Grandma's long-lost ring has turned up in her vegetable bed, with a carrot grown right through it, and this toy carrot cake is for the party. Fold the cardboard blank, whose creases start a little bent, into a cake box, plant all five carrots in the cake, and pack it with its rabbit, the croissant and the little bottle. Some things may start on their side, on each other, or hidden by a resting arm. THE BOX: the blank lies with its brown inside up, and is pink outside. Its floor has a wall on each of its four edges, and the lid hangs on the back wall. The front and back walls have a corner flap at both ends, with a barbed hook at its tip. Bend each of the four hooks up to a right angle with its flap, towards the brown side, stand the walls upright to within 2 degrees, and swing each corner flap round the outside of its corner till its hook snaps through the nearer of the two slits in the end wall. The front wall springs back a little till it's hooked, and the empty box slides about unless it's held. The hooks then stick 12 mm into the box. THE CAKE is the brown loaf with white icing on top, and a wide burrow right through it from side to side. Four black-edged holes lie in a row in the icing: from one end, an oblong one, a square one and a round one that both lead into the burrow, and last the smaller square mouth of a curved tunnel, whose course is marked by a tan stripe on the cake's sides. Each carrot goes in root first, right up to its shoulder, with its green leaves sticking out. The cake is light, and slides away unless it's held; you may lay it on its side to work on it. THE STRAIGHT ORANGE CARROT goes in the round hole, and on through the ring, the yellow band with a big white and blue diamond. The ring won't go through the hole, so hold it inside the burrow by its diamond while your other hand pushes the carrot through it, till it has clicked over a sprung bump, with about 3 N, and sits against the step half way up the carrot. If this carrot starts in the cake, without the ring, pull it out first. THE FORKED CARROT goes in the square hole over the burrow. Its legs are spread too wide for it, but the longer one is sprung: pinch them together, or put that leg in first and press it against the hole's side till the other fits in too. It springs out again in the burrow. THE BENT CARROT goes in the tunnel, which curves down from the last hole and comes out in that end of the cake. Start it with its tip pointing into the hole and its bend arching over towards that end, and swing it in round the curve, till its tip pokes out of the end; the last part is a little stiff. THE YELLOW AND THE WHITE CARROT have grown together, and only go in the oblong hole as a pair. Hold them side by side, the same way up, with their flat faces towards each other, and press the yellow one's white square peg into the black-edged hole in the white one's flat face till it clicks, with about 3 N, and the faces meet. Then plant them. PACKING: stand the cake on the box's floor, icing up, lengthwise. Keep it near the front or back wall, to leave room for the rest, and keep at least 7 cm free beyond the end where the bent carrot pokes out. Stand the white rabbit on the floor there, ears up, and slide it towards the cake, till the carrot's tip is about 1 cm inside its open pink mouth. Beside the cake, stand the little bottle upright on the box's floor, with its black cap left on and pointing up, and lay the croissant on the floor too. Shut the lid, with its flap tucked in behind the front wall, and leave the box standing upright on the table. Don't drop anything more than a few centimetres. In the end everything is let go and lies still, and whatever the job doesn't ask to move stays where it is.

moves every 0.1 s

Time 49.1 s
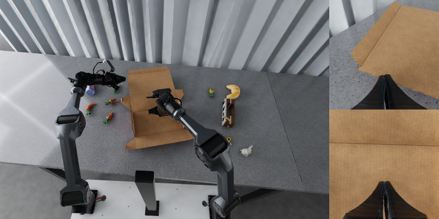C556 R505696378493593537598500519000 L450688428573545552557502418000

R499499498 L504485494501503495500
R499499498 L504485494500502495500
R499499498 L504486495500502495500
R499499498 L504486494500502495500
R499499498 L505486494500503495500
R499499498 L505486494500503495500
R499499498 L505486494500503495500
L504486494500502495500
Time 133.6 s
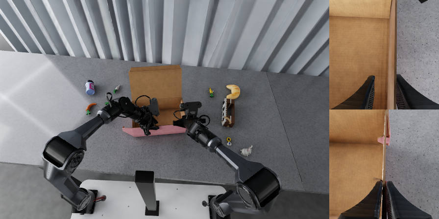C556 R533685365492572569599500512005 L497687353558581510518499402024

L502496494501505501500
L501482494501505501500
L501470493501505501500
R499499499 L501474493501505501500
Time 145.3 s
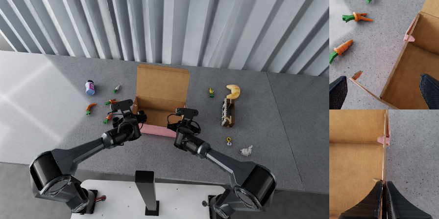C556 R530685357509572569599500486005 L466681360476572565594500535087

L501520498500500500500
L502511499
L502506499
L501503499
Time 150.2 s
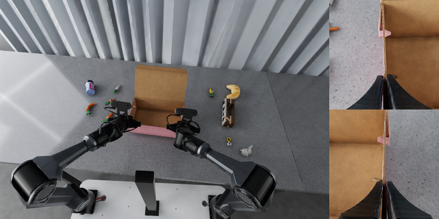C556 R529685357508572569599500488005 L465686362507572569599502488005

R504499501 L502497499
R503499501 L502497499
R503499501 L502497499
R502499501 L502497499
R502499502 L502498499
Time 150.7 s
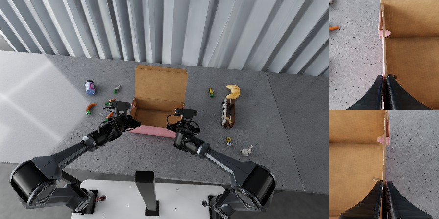C556 R529685357508572569599501488005 L465686362508572569599500488005

R502499502 L502498500
R503499501 L503498500
R503499501 L502499500
R503499502 L502498500
R503499502 L502498500
R503499501 L502498500
R503499501 L502499500
R503499502 L502499500
R503499502 L502498500
R503499501 L502498501
R503499501 L502499501
R503499502 L502499500
R503499502501502500518 L502498500501500499518
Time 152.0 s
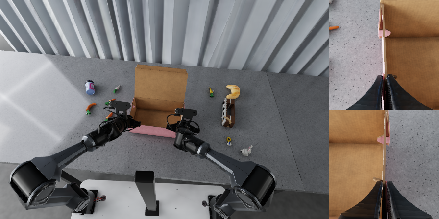C556 R529685357508572569599501487008 L465686362508573568599500488008

R503499502501502500518 L502498501501500499518
R502499501501500499510 L502498501501500499510
L503496502
R500500500500498497500 L503496502
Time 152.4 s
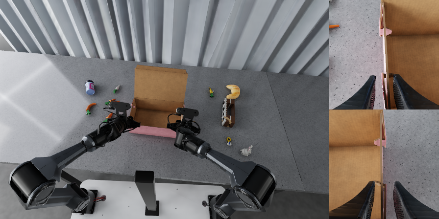C556 R530685357509572569599503485022 L465686361508573568599501488021

R500500500500498497500 L503496502
R500497499500498497500 L503493502
R500495499500498497500 L503490502
R500479499500498497500 L503474502
R500465499500497497500 L504458503501499497500
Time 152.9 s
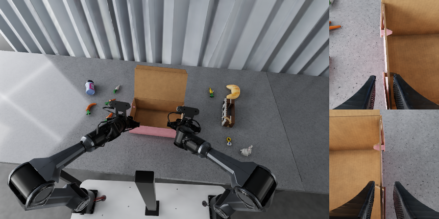C556 R530680358509571570599503484022 L464684361507573568599502487021

R506458500498497497540 L501451504500500498522
R512459502496498496540 L497451504499501499522
R534480511490499494540 L483478508494505501511
R551499518485499493527 L472501512490509503500
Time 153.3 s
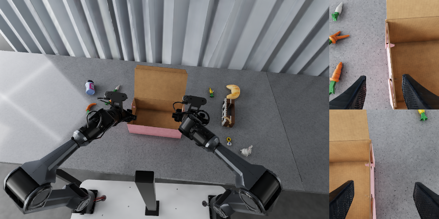C556 R538669360513574565598500480075 L460673362508577563599504484043

R563513521483498494514 L465517516490511502500
R564518521484496496500 L465522518492512500500
R563521519486495499500 L466524521496511497500
R561521519489495501500 L466525522500509495500
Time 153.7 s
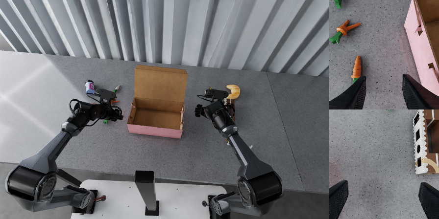C556 R564673365517585550597494477084 L446682365513585552595505469043

R559520517493495504500 L468522523503506494500
R558520516497495505500 L471518523506503494500
R550517513500495505500 L478516520506500495500
R542515511502496504500 L485516517506498495500
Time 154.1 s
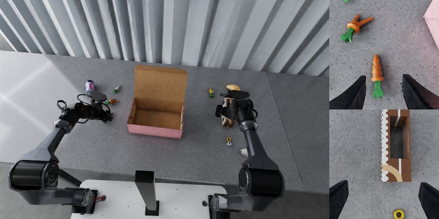C556 R588679366514589544597496476084 L435690370519583552592504461043

R525522509503496504500 L493520514505497495500
R513528510503496504500 L498525512503496495500
R501528510503496503500 L501516511503495495500
R495524510503496503500 L502506510502494495500
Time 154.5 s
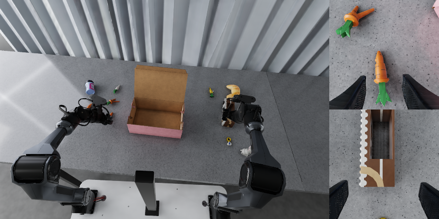C556 R593686366513589543597497477084 L434697370520583553592504460043

R492514510504496502500 L501498510502494495500
R492507510504497502500 L501497509502495495500
R492503509504497503500 L502497509502495495500
R492503508504497503500 L502496509502495495500
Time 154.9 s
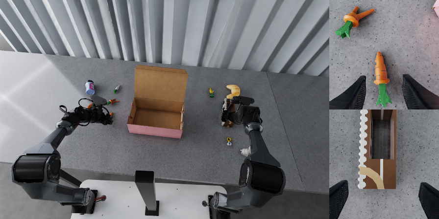C556 R594688366513589544598497478084 L434697371520582553591504460043

R492503508503497503500 L502496508502494495500
R492502508503498502500 L502497508502494495500
R491502508503498502500 L502497508502494495500
R491502508503498503500 L501497508501494495500
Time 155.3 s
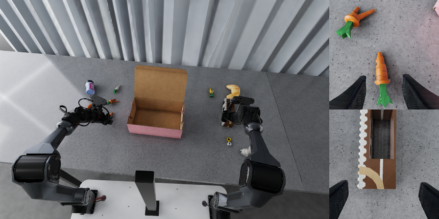C556 R594688366513589544598497478084 L434698371520582554592504460043

R491502508503498503500 L501496508501494495500
R491502508503497502500 L502496508501494495500
R491502508503497502500 L502496508501495495500
R491502508503497502500 L502496508502495495500
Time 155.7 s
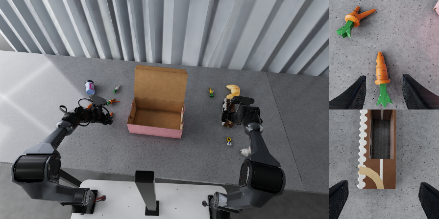C556 R594688366513589544597497478084 L434698371520582554592504461043

R491502508503497502500 L502496508502495496500
R491502508503498503500 L502496508502495496500
R492502507503498502500 L502496508501495495500
R494502505502498502500 L502496508501495495500
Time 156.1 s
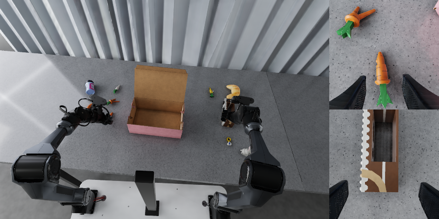C556 R593689367512588545598498478084 L434698371520582554592504460043

R496501504 L502496508501495495500
R496501503 L502496508501495495500
R495501503 L502496508502495495500
R495500503 L502496507502495496500
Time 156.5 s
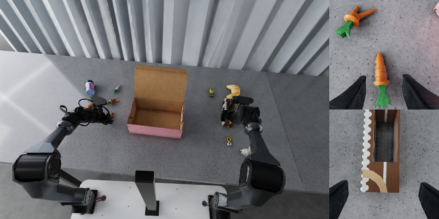C556 R593689367511589545598498479084 L434698371520582554592502462043

R496500503 L501495506502496497500
R496500503 L500496505502497498500
R496501503 L500496505
R495501503 L500496505
R495500503 L500496505
R496501503 L500496505
R496500503 L500496505
R496500503 L500496505
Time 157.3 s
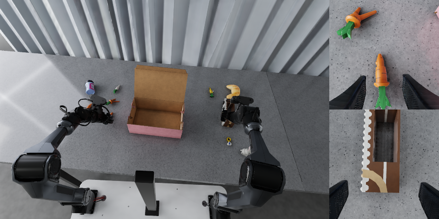C556 R593689367511589545598498479084 L434698371520582554593501463043

R496500503 L500496505
R496500503 L500497504
R495501503 L500498503
R495500503 L500499502
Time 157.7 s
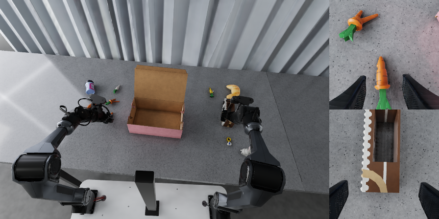C556 R593689367511589545598498479084 L434697372521581555593501464043

R496500503
R496500503
R496501503
R495500503
R495500503
R496501503
R496501503
R496500503
R496500503
R496500503
R495500503
R495504505 L500503500
R495508505 L500507501499499500500
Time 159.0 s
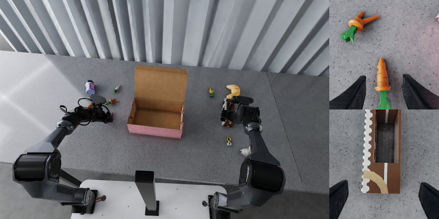C556 R593689368511588546598499479084 L434697373520580556594500465043

R496517507502500501500 L500516503499498500500
R496525508 L500524504499497500500
R497527508 L500527503499497501500
R498526508 L501526500499498501500
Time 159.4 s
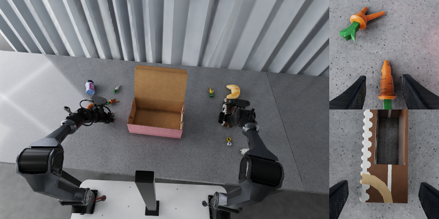C556 R592697369510588546598500479084 L434703375518580557595500469043

R499517506 L501518498
R499509505 L502510497
R499502503 L502506496499501501460
R499500502 L502504495499501501460
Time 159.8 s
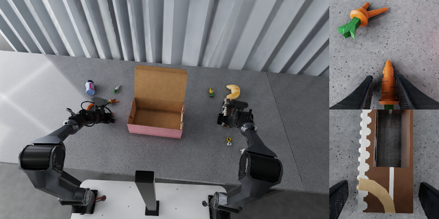C556 R592701370510588546598500479084 L434706376517580558596501471019

R499500502 L502504494498501500472
R498499502 L503505494498501500482
R499499502 L503504494498501500482
R499499502 L503504494498502501482
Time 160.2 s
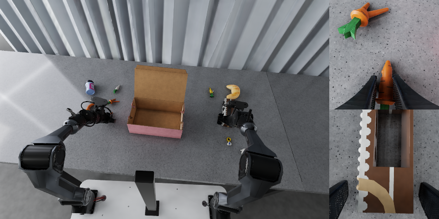C556 R592701370510588546598500479084 L434706376517580558596500472019

R499499502502499501460 L502504494
R498499502502499501460 L502504494
R498499502501500501460 L503504494
R498499501501500500460 L502504494
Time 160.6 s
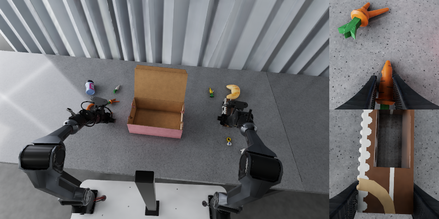C556 R592701371509588547598500480054 L434706376517580558596500472019

R498499501501500501460 L502504494
R499499501501500500460 L502504494
L502504494
R498499501 L502504494
L502504494
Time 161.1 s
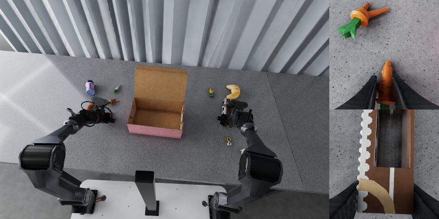C556 R592701371509588547598500480054 L434706376517580558596501471019

L502504494
R499497501 L502502495
R499495501 L502500495
R500482500 L502486494
